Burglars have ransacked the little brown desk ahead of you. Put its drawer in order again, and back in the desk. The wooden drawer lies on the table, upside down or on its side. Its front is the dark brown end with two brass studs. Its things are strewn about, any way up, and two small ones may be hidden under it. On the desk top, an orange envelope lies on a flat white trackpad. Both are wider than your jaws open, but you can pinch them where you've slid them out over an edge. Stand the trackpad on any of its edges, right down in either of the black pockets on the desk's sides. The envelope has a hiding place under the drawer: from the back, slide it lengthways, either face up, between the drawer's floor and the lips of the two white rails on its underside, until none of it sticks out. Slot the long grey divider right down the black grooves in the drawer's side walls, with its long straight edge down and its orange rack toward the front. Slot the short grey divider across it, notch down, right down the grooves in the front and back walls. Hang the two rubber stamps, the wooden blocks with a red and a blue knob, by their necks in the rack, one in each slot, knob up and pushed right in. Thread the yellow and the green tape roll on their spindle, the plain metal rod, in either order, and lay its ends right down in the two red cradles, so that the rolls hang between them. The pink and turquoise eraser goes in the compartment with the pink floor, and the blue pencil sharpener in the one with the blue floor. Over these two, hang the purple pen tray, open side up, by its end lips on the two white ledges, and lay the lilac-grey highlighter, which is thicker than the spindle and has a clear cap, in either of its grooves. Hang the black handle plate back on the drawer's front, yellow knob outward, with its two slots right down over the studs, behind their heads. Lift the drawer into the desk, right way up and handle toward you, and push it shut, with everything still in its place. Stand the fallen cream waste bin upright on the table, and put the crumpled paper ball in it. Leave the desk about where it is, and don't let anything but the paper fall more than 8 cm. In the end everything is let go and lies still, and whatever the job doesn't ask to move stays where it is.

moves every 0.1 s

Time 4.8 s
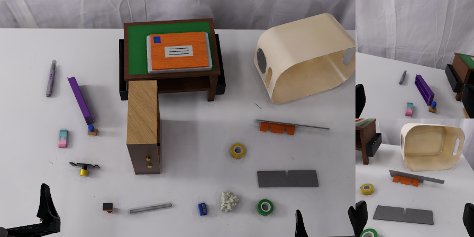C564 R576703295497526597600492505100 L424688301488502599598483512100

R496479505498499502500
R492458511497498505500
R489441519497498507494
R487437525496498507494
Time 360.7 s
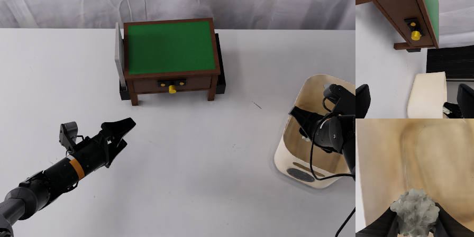C564 R579708341505591541580521444032 L472706341567529568531405509090

R503511503
R503510503
R503510503
R503510502
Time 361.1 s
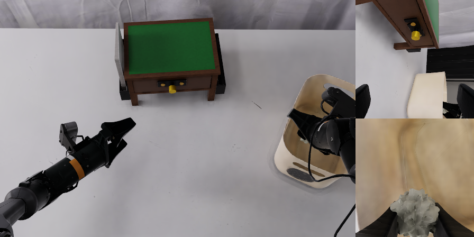C564 R579711341505591541580521443032 L472706341567529568531405509090

R503507502
R503504502
R503502503
R503501502
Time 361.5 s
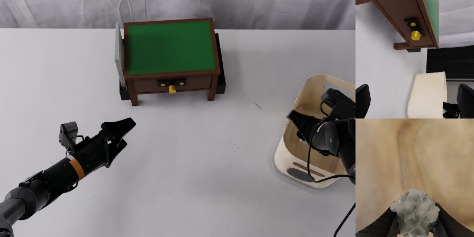C564 R579712341505591541580521443032 L472706341567529568531405509090

R503501502
R503501502
R502501501
R502500500
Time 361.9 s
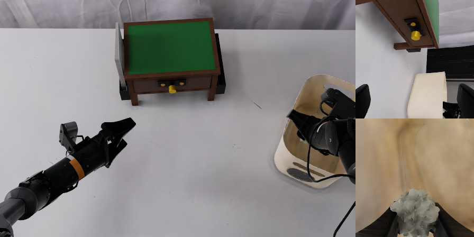C564 R579713342506591541580521443032 L472706341567529568531405509090

hold
hold
hold
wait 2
R500500500501500500519
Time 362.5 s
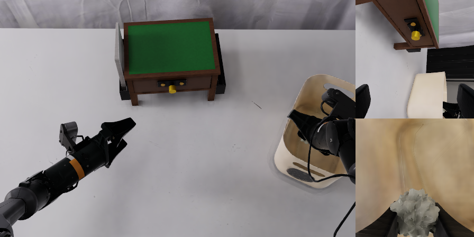C564 R579713342506591541580521443033 L472706341567529568531405509090

R500500500501500500519
R500499500500500500521
R500498501500500500508
R500498501
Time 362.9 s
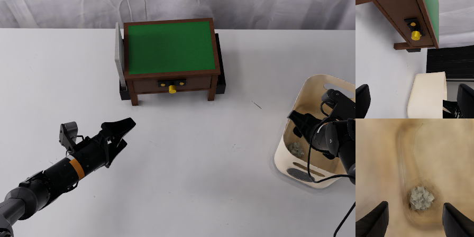C564 R579713342506591541580521443056 L472706341567529568531405509090

R500498501
hold
hold
R500493500
R500488500
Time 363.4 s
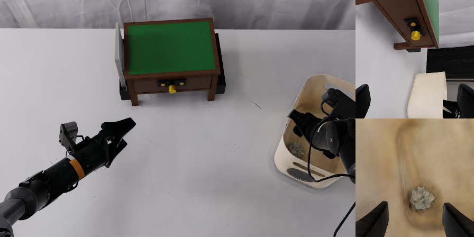C564 R579712342506591541580521443056 L472706341567529568531405509090

R501475500
R501464499
R506463487501496500500
R510467474500491500500
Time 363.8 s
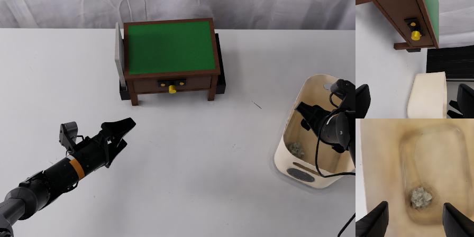C564 R582702340506591542580520444056 L472706341567529568531405509090

R507481478500492500500
R501492487499495501500
R497500494
R497503496
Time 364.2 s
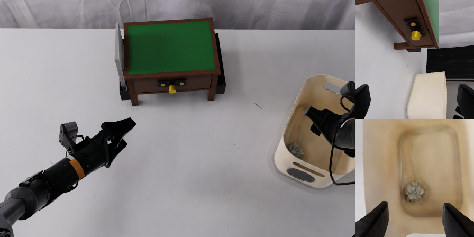C564 R583697336504591542583520448056 L472706341567529568531405509090

R497503497
R497502498
R498502498
R499501498
